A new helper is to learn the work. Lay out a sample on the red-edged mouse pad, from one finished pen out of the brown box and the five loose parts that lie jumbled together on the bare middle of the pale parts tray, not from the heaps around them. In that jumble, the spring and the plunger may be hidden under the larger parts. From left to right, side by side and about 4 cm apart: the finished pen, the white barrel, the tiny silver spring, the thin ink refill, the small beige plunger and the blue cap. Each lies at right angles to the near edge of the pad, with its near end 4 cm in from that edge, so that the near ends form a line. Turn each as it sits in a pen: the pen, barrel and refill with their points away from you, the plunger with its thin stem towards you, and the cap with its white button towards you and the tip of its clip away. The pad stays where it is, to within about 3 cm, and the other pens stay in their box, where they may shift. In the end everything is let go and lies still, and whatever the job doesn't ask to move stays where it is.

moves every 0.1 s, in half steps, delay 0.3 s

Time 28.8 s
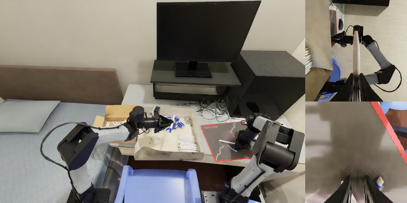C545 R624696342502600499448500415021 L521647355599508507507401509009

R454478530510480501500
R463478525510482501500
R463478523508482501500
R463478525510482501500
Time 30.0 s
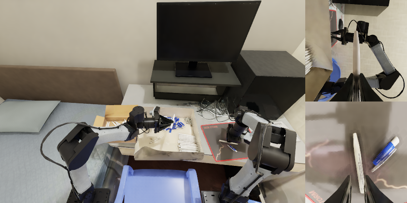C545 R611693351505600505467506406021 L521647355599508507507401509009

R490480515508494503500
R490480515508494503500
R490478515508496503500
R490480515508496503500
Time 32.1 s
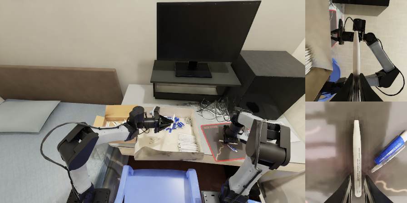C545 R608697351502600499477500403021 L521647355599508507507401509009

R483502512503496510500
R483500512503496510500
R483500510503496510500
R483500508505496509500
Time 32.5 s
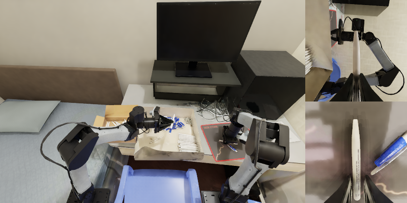C545 R607698351501600498477498403021 L521647355599508507507401509009

R483500510505496507500
R483500510505496507500
R483502510505496509500
R483500510505496509500
R483500510505496507500
R483500510505496507500
R483502510505496509500
R483500510505496507500
R483500510505496507500
R483502510505496509500
R483502510505496509495
R483500510505496507495
R483500510505496507492
R483500508503496508493
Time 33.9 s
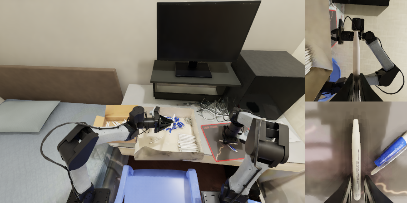C545 R608698351501600498477498403019 L521647355599508507507401509009

R483500506503496510494
R482500502501498510495
R482500500501498510495
R482500500501498510495
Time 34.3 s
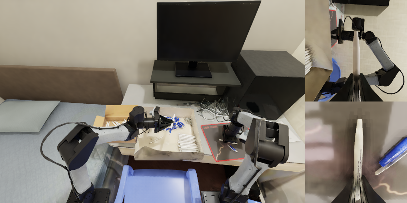C545 R608698352501600499477499403009 L521647355599508507507401509009

R480500501501498510495
R480500501501498510506
R483480506509496507500
R485460510517496504500
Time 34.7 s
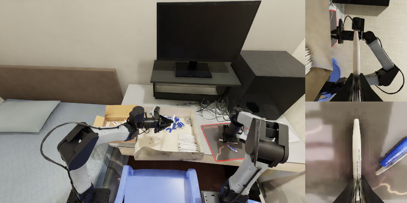C545 R608698352501600499477500403009 L521647355599508507507401509009

R485436512524476499500
R488414514529458494500
R487414510529430490500
R486432500521410489500
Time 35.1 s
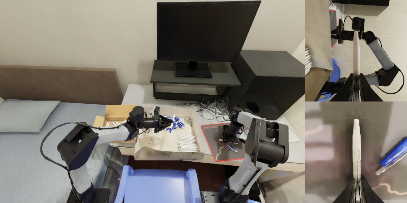C545 R608696353502600502481502402009 L521647355599508507507401509009

R482458488510396487500
R482472484504388485500
R484476482504386485500
R486472484506384483500
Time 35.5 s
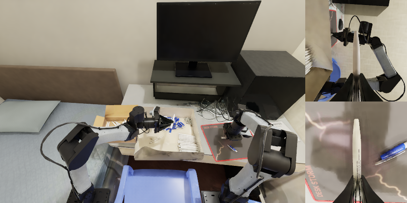C545 R608689353505599510514509401009 L521647355599508507507401509009

R486472486506382483500
R489472489508382483500
R491476491508382485500
R491478489508382485500
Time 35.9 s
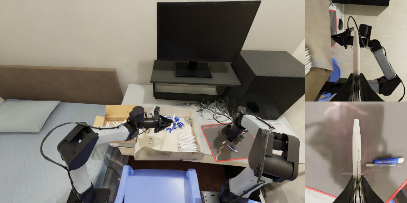C545 R606689348505599509563504422009 L521647355599508507507401509009

R491484491506382485500
R489488491504382487500
R491502493501408494500
R489514495498432500500
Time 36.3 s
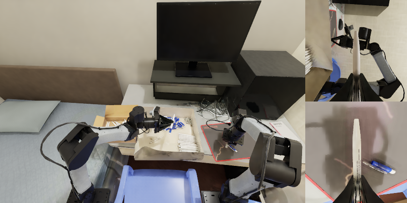C545 R605690345506599509595498468009 L521647355599508507507401509009

R492508501503460504500
R493502505505476505500
R493494505507488505500
R491490507509492505500
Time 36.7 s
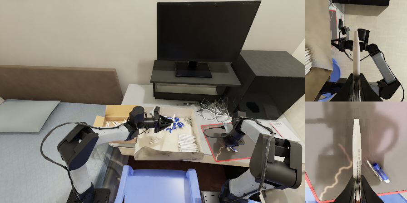C545 R604693343505600506600495507009 L521647355599508507507401509009

R491490507509496505500
R491490507509496505500
R491490507509498505500
R491490507509498505500
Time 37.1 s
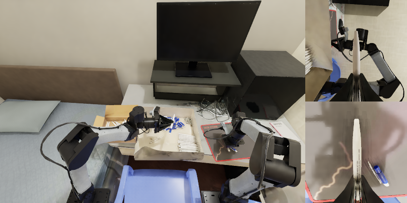C545 R604693342505600506599495510009 L521647355599508507507401509009

R489490508509498507500
R489490508509498507500
R489490508509498507500
R489490508509498507500
R489490508509498507500
R491490507509498505500
R493490505507498505500
R495488507506498503500
R497488506506500501500
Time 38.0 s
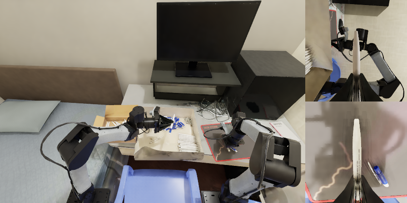C545 R604693343504600506599495510009 L521647355599508507507401509009

R497488506506500501500
R497488506506500501500
R495498505503500504500
R495506505499500504500
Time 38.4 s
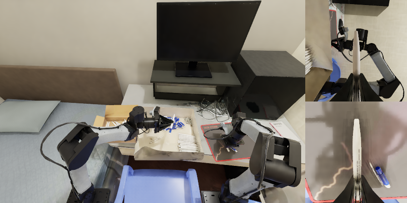C545 R604693343503600507599496511009 L521647355599508507507401509009

R494516503497500506500
R492524503493500509500
R492528503491500509500
R495526505491500509500
R497514508497500506500
R498502512
R497502510501500504516
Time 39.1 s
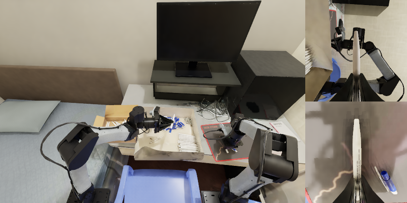C545 R603698341500600500599500511009 L521647355599508507507401509009

R497502510501500504516
R499502508500500502511
R499502508
R501502508
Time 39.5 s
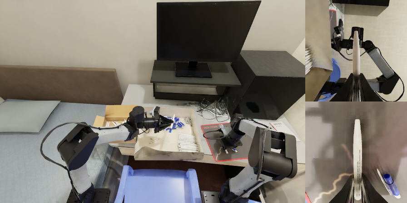C545 R603698342499600500599501511023 L521647355599508507507401509009

R501502508
R502484512508500499500
R504466518514500496500
R509444523523494493500
R516424526531490488500
R525432521527476488500
R532452514517466490500
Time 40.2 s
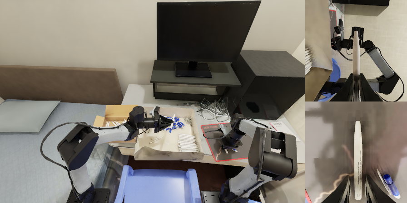C545 R603696343499600503599500511024 L521647355599508507507401509009

R535478505505456491500
R535486504499452492500
R533492504497448492500
R532498500493446493500
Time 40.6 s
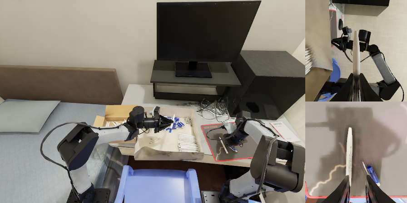C545 R608689344504599513597494523024 L521647355599508507507401509009

R532502496491448493500
R532502496491450493500
R526500497493458493500
R518498500495466495500
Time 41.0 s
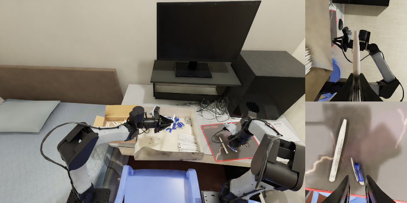C545 R613690343504599512589491545024 L521647355599508507507401509009

R510494503497478496500
R506494503498488498500
R507492505498494498500
R507494505
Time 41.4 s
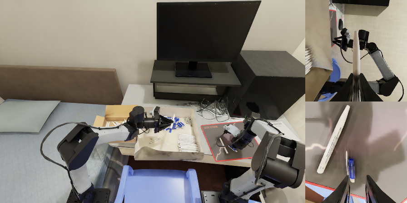C545 R616691342504599510580490560024 L521647355599508507507401509009

R505494505
R504494503
R504494503
R503494504
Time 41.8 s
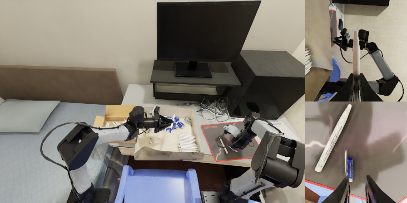C545 R616691342505599510578490562024 L521647355599508507507401509009

R503492504
R503494504
R503494504
R503494504
R503494504
R503494504
R502494502
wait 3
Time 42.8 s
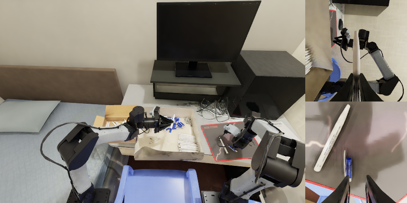C545 R616690343505599510578490562024 L521647355599508507507401509009

hold
hold
hold
R497510496496500503500
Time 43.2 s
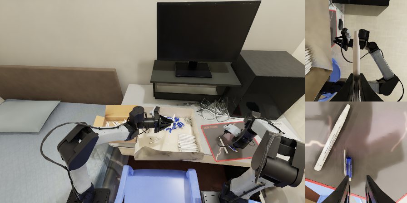C545 R616690343505599510578490562024 L521647355599508507507401509009

R494522489492500503500
R494532485491498505500
R492532483491498505500
R492528483493498505500
R492528483493500505500
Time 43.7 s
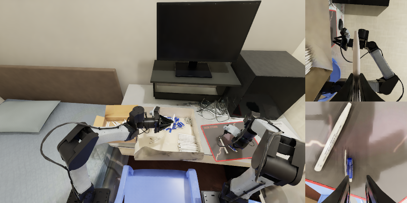C545 R616692342504600507578493562024 L521647355599508507507401509009

R492528485493500505500
R492528485493500505500
R492528485491500505500
R492528485493500505500
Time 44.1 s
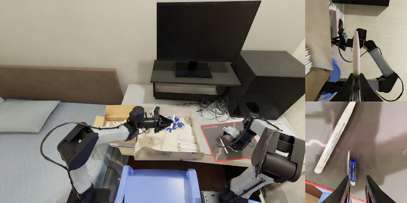C545 R616694341502600504578496563024 L521647355599508507507401509009

R492528485493500505500
R492520487495500505500
R494516489
R495512491
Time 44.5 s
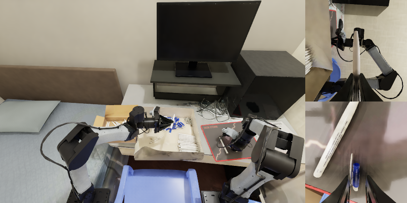C545 R615697340500600500578500563024 L521647355599508507507401509009

R495510491
R493510491
R493510491
R493510491
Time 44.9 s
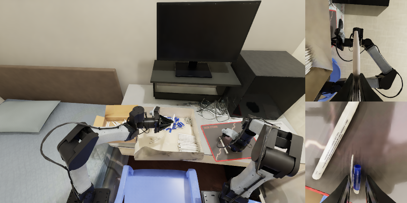C545 R615698340499600499578501563024 L521647355599508507507401509009

R493510491
R495510491
R495508493
R495508493
R495508493
R495508493
R495508493
R495508493
R495508493
R495508493
R495508493
R495508493
R495508493496500503495
R495508493496500503495
R493508493496500503492
R493508491496500503492
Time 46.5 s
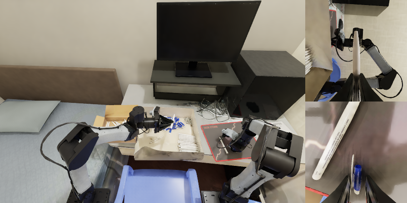C545 R615698340499600500578501563023 L521647355599508507507401509009

R491508489494500503492
R491508489494500503494
R491508489494500503495
R491508489494500503495
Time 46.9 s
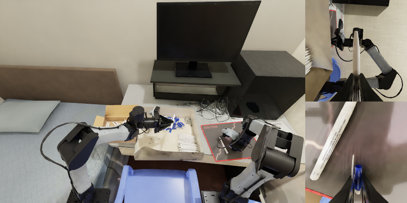C545 R616698340500600500578500563012 L521647355599508507507401509009

R491508489494500503495
R493488495502500500506
R498470500509500495500
R509446507517504490500
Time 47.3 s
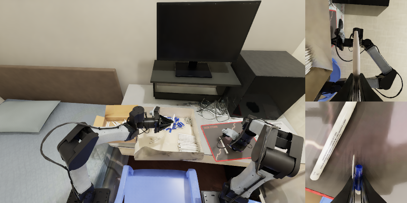C545 R616698340500600500578500563012 L521647355599508507507401509009

R520426517524508487500
R552420527526522486500
R574426529523536489500
R591440530517546494500
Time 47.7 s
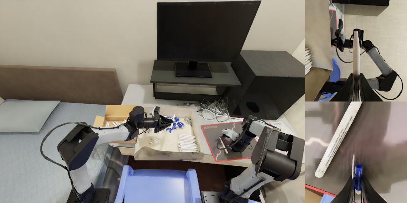C545 R615695339502600504578496562012 L521647355599508507507401509009

R593454530514550496500
R590474524506552501500
R585484521504552503500
R585488521503552506500
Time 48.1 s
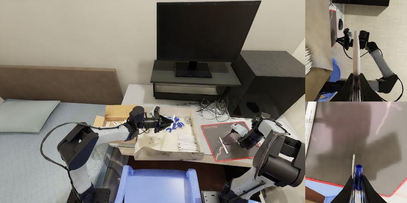C545 R628688342508599511588488545012 L521647355599508507507401509009

R583492519503552506500
R556504515499538506500
R529516508495526509500
R507508507497514506500
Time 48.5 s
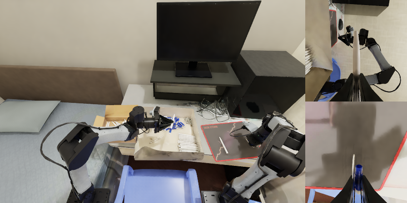C545 R642690344507599508597492522012 L521647355599508507507401509009

R508494511500508502500
R508480515506506497500
R511476519505504495500
R511476519505504495500
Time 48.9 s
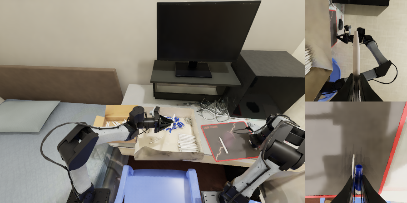C545 R644695342502600502599498512012 L521647355599508507507401509009

R511476519505502495500
R512476517505502495500
R512476517505502495500
R512476517507502495500
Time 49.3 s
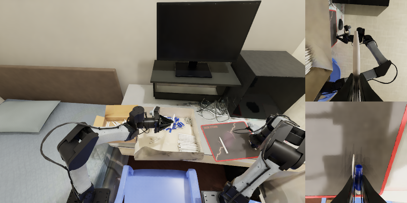C545 R644695342502600502599498512012 L521647355599508507507401509009

R513476519507502495500
R513476519507502495500
R511476519507502495500
R511476519507502495500
R511484519506502497500
R511492521504502497500
R511500521502502500500
R511506521500504500500
R511506521500504500500
R511502523500504500500
R513496522
R511494521
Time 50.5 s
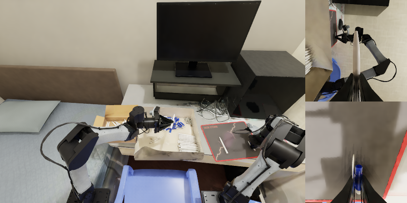C545 R644698342499600499599501511012 L521647355599508507507401509009

R509496519504502497514
R509496519504502497510
R511496519503502496505
R511496519
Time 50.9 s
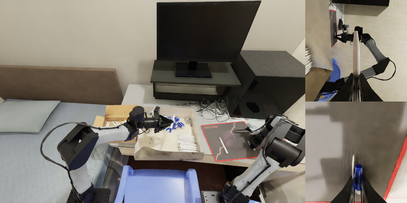C545 R645698343498600499599502511016 L521647355599508507507401509009

R511496519
R511496519
R511496519
R511474521509502493500
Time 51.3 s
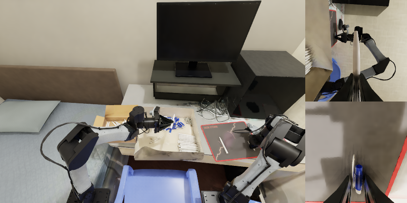C545 R645698343498600499599502510022 L521647355599508507507401509009

R511454519513500488500
R511426519518500485500
R509400521522502481500
R479380525527506490526
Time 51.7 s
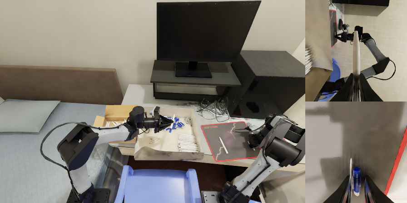C545 R645698344500600500600500510022 L521647355599508507507401509009

R445374527527510503526
R403380529525516521514
R372390527523520535500
R356394523520524544500
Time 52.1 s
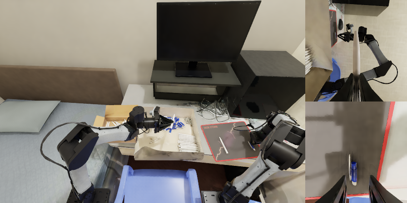C545 R643686348504599510600496507047 L521647355599508507507401509009

R349392518520526548500
R351392516521528550500
R350392514521528552500
R354400509519524554500
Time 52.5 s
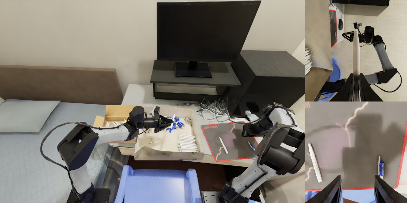C545 R626675352489598516599512499047 L521647355599508507507401509009

R355408505517522556500
R360418496516518558500
R363426490514516561500
R367430485512512561500
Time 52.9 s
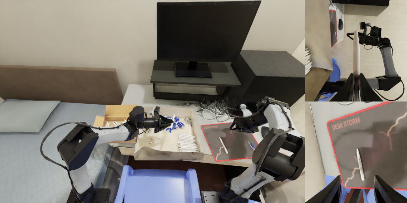C545 R605664355469591526593534491047 L521647355599508507507401509009

R371432485514510561500
R373432484514508561500
R375430486516508560500
R380428492520508560500
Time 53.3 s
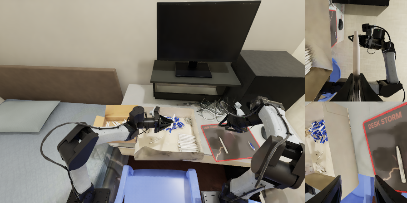C545 R584657353445577531578561486047 L521647355599508507507401509009

R382426493522508560500
R385426497522508560500
R387426501522508560500
R391432512520508560500
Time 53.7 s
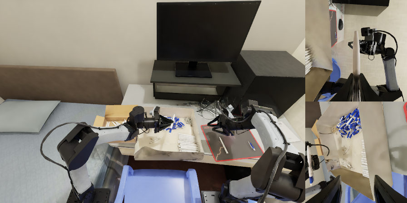C545 R568652351429562535560578484047 L521647355599508507507401509009

R396436522520508558500
R406442535519506554500
R415444543519508550500
R431442545522508544500
